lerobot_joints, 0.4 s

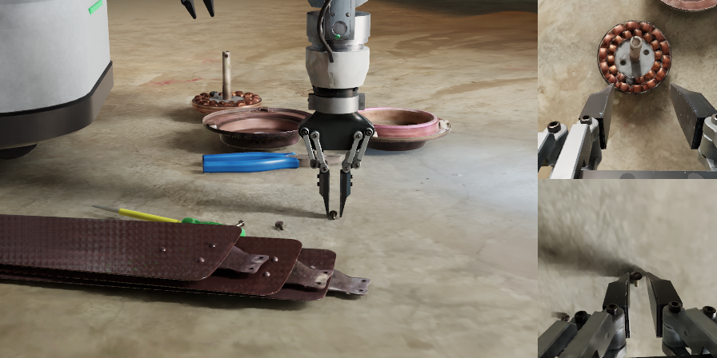R joints 2 47 -111 56 42 -2 -25, 381 -449 13, 1 0 -100, 99 -12 1, 15. L joints 10 -20 90 -128 -65 20 -32, 217 157 196, 30 -30 -90, -70 -71 0, 45. Camera 228 -1454 363, 7 95 -29, 100 -7 0
{"right_j1.pos": 2.5, "right_j2.pos": 47.2, "right_j3.pos": -110.9, "right_j4.pos": 55.5, "right_j5.pos": 41.6, "right_j6.pos": -2.1, "right_j7.pos": -24.6, "right_grip.pos": 15, "left_j1.pos": 9.8, "left_j2.pos": -19.7, "left_j3.pos": 89.9, "left_j4.pos": -128.2, "left_j5.pos": -65.2, "left_j6.pos": 20.1, "left_j7.pos": -32.3, "left_grip.pos": 45}

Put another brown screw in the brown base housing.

{"right_j1.pos": 4.4, "right_j2.pos": 45.8, "right_j3.pos": -111.0, "right_j4.pos": 58.6, "right_j5.pos": 41.5, "right_j6.pos": -3.9, "right_j7.pos": -24.6, "right_grip.pos": 0, "left_j1.pos": 9.8, "left_j2.pos": -19.7, "left_j3.pos": 89.9, "left_j4.pos": -128.2, "left_j5.pos": -65.2, "left_j6.pos": 20.1, "left_j7.pos": -32.3, "left_grip.pos": 46}
